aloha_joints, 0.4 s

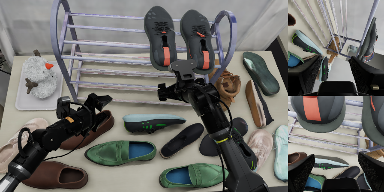R joints 20 86 -94 -10 68 13, 373 -186 341, 60 6 -80, 13 -99 3, 99. L joints -29 75 -58 -44 24 -48, 308 55 322, 60 -65 -47, 43 -24 87, 68. Camera -3 6 1046, 43 -10 -90, -5 -99 9
[-0.512, 1.303, -1.004, -0.763, 0.412, -0.840, 0.68, 0.341, 1.498, -1.640, -0.182, 1.184, 0.223, 0.99]

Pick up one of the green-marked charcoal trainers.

[-0.512, 1.303, -1.004, -0.763, 0.412, -0.840, 0.68, 0.148, 1.453, -1.509, -0.063, 1.176, -0.016, 1.00]
